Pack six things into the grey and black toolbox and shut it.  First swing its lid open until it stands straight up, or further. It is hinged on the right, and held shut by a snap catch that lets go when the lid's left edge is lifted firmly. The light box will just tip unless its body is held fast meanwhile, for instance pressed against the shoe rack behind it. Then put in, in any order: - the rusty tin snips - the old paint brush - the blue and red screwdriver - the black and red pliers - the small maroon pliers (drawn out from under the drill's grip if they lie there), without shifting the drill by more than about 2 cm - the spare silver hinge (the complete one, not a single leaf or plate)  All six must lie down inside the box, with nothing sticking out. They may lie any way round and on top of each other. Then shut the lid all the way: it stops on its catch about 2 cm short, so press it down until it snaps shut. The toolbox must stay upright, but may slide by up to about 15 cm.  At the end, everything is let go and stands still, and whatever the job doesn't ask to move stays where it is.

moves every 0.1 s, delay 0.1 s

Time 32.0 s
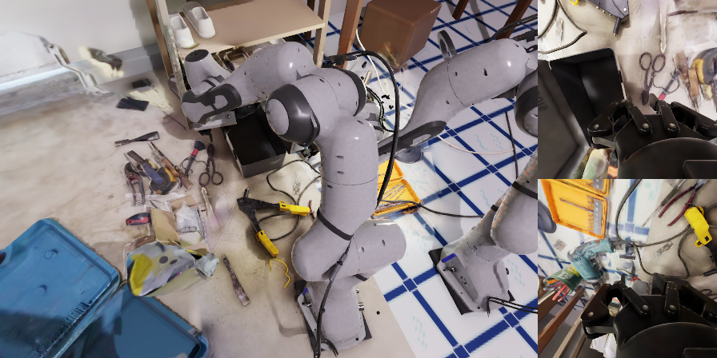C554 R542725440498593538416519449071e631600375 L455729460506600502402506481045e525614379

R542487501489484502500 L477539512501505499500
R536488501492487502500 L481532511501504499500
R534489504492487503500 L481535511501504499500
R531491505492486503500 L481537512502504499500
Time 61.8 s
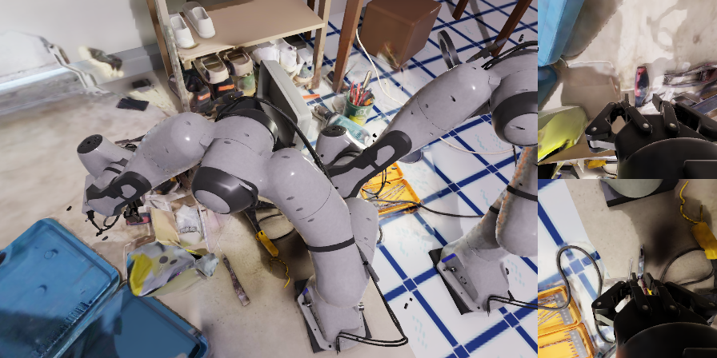C554 R543752392498597478400499504028e620605375 L393747392506600499479502598057e486624352

R497500500
hold
hold
hold
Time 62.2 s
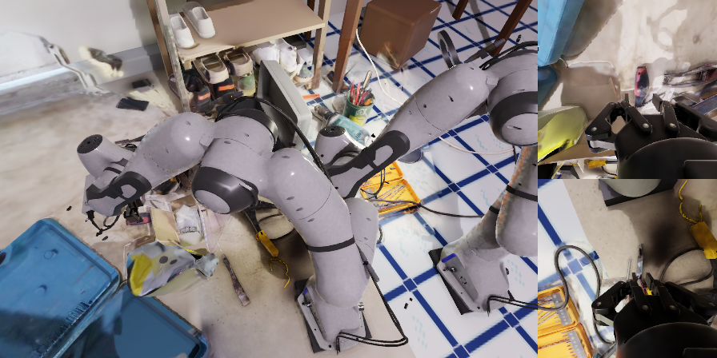C554 R542753392498597478400499504028e619606376 L393747392506600499479502598057e486624352

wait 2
R498508498 L498508502500501500500
R496516496500501499500 L496516505500502500500
R496523495 L496523505
R496527495 L495528506
R496522495 L496529506
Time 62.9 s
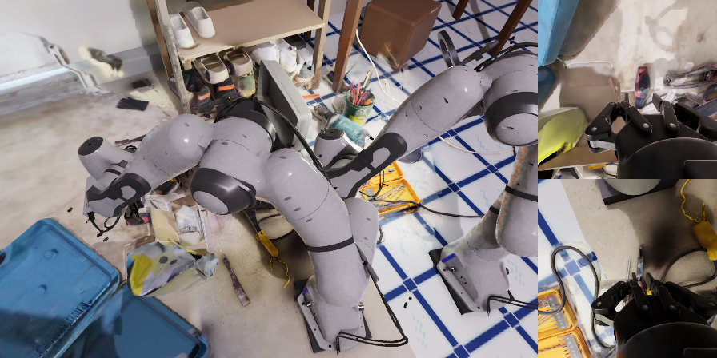C554 R542756391498597477400499504028e618607377 L393750392507600499479503598057e485626352

R496516496 L495527507
R496511497 L495523507502502502500
R497507498 L495518506502502502500
R498505498501501500495 L495512506502502502495
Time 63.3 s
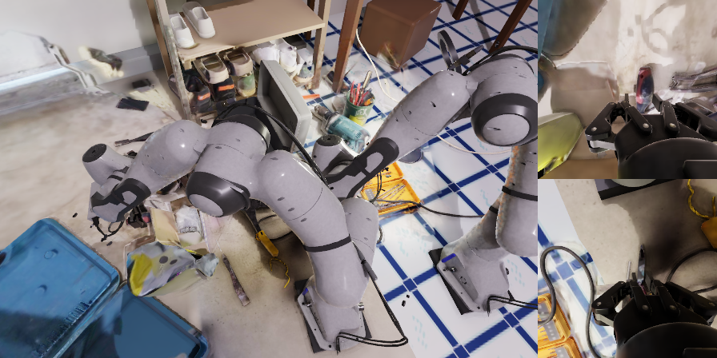C554 R542761390498597477400499504028e614610379 L394758392508600498479503598057e482629353

R498503498501501500495 L495507506502502502495
R498502498501501500491 L496505505502502502489
R498501498501500500495 L496504505501502502493
R499501498501500500478 L497504505501502502460
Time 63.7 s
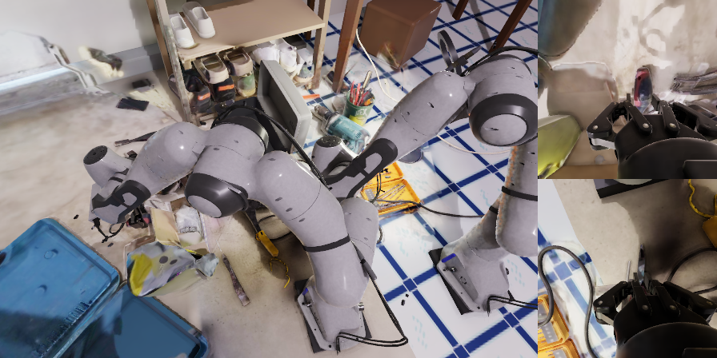C554 R542762390498597477400499504021e614611379 L393759392508600499479503598050e481631354

R499501498501501500482 L497504505501502502460e497502497
R499501498501501500485 L497503505501502502460e498502497
R499501498501501500486 L497504505502501502460
R499501498501501500486 L497504504502500502460
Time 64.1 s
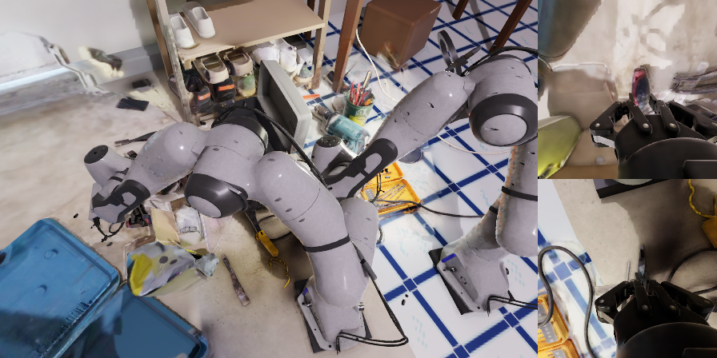C554 R541762390498597477400499504014e614611379 L393759393508600498481503598039e481631354

R499501498 L497504504502500502460
R500501498 L497504504
R500501498 L497504504
R501501499 L497504504
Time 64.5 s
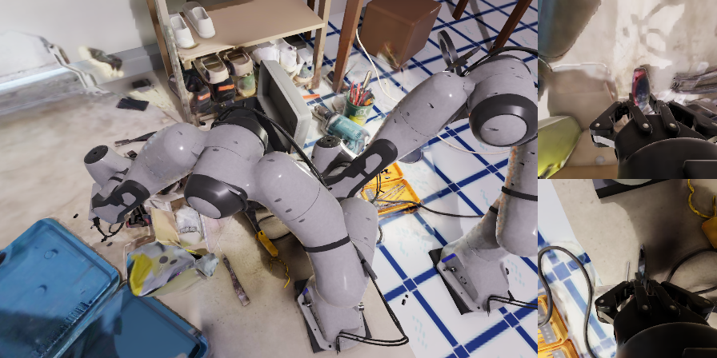C554 R541762390498597477400499504014e613611379 L393759393507600498481503598039e481631353

L497504504
R504499499 L497497505
R507496498 L498490506
R511494497 L499485511
R516493496 L500479516
